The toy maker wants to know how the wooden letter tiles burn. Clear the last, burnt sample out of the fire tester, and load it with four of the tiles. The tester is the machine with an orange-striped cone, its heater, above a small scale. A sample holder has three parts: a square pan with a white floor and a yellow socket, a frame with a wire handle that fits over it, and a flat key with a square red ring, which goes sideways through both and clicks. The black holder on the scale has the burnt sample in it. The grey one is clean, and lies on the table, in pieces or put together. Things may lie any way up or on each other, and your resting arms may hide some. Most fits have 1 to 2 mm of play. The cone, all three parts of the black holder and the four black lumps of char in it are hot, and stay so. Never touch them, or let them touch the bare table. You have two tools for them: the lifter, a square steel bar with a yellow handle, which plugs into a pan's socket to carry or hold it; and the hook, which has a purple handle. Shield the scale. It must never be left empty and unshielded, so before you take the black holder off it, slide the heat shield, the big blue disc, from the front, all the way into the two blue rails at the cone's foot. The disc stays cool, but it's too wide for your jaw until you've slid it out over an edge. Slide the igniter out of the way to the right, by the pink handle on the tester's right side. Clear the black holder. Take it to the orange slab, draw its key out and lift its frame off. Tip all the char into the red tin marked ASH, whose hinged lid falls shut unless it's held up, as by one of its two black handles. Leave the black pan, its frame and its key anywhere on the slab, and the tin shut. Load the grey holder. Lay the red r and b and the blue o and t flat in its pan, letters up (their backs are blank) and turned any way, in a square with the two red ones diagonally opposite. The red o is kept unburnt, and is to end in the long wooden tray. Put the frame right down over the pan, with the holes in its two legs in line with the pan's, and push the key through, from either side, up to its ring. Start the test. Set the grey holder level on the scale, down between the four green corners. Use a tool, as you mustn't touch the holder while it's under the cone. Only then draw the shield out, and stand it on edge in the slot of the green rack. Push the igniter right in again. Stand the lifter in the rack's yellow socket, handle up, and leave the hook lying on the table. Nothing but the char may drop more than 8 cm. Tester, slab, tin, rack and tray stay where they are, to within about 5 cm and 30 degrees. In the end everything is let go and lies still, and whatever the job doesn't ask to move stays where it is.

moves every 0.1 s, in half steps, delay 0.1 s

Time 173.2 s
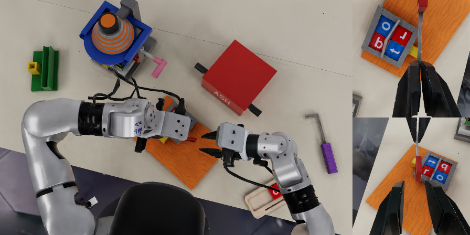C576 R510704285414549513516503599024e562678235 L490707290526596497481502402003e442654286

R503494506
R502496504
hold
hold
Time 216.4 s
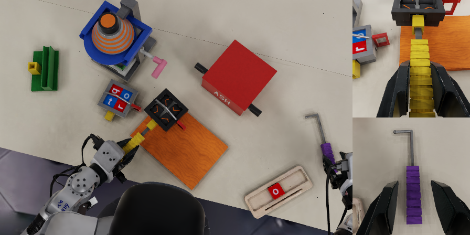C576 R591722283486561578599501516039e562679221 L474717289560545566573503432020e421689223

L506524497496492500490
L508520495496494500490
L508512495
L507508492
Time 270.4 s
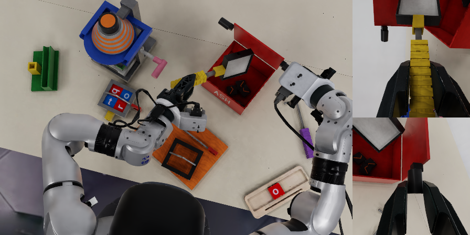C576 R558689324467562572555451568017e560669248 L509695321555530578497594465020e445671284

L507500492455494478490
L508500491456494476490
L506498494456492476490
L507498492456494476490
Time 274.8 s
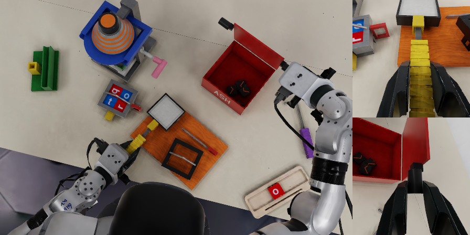C576 R558689324467562572555451568017e560669248 L474721288555547569576505435020e418686227

L505498496
hold
hold
hold
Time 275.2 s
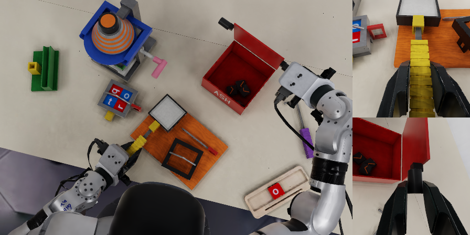C576 R558689324467562572555451568017e560669248 L475720287556547568576503435020e418686227

hold
L501506498
L502512497500498500490
L499514497
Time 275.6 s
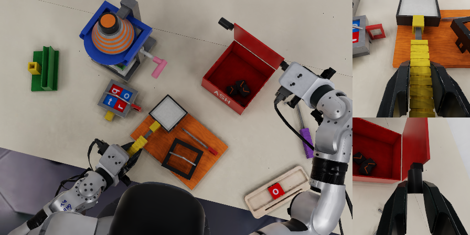C576 R558689324467562572555451568017e560669248 L476720287557546568576502435020e418686227

L498514499
L496514502
L497512505497504505490
L498508508494506506490
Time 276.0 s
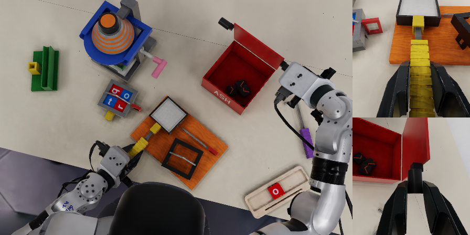C576 R558689324467562572555451568017e560669248 L476722286557547568576501436020e418687227

L499504506494506506490
hold
hold
hold
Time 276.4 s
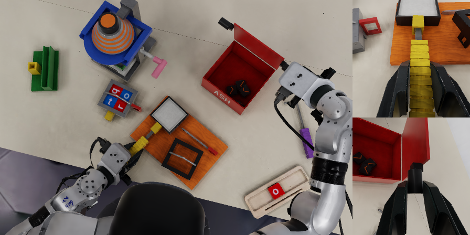C576 R558689324467562572555451568017e560669248 L476723287557549565574502433020e418687229

hold
hold
L495500497
L491500492500502500490
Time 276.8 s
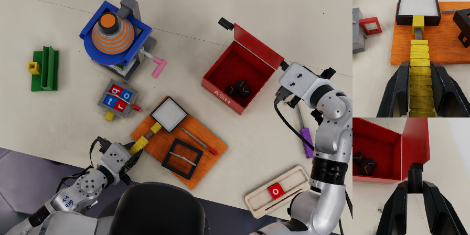C576 R558689324467562572555451568017e560669248 L476723287557550565574502433020e418687229

L487500490
L487500490500504500490
L483500485
L479500481
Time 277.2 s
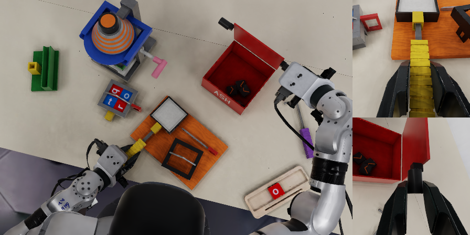C576 R558689324467562572555451568017e560669248 L474723285559550564573501432020e417685227

L477500480
L480500483
L484498488
L490498494
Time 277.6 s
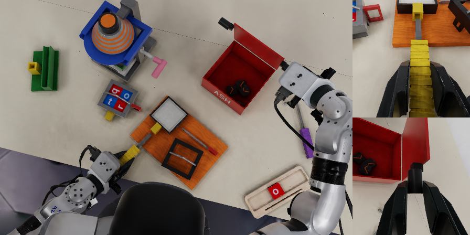C576 R558689324467562572555451568017e560669248 L470723282559550563573500432020e415681224

L490500494
L489502491
L486502489
L486502489
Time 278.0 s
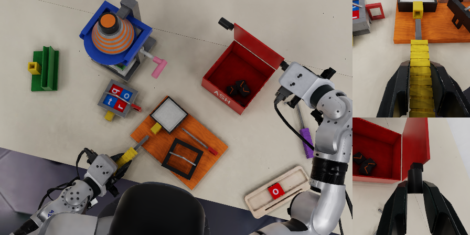C576 R558689324467562572555451568017e560669248 L469723280559550563573500432020e414679222

L488502493
L493502496
L497502498
L497502498
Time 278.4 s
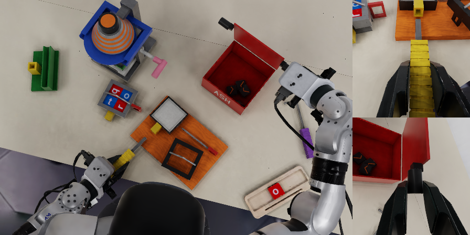C576 R558689324467562572555451568017e560669248 L468723279559549564573500432020e414678221

L497502498
L497502498
hold
hold
hold
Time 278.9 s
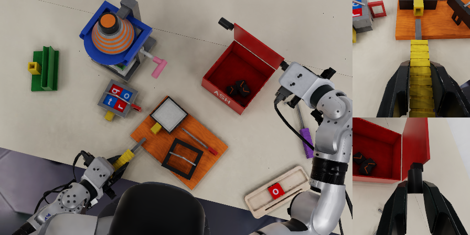C576 R558689324467562572555451568017e560669247 L467723279559550564573501432020e414677221

R488510486
R472518472
R462528462
R461532461
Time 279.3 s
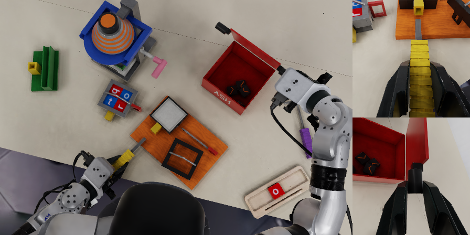C576 R555690321467561572554450567017e561670244 L467723279559550564573501432020e414677221

R462538462
R465542465
R469546470
R474546473
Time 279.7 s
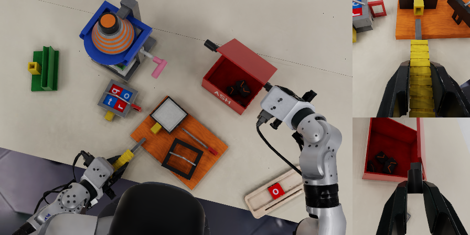C576 R550698314467562571554451568017e563673236 L467723279559550564573501432020e414677221

R478548478
R481548482
R486532492
R489526496
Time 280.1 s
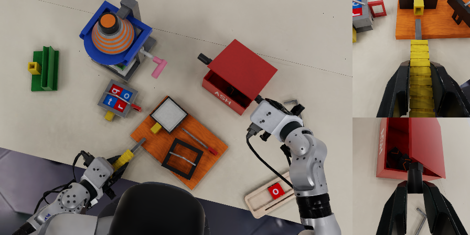C576 R547706310468562571555451568017e563677231 L467723279559550564573501432020e414677221

R489530496
R489534496
R490530497
R492522498
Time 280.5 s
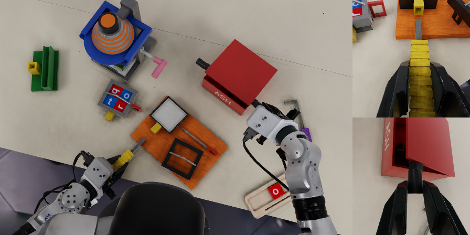C576 R546711309468562572555451567017e562679230 L467723279559550564573501432020e414677221

R492518498
R491518499
R493520500
R493522500
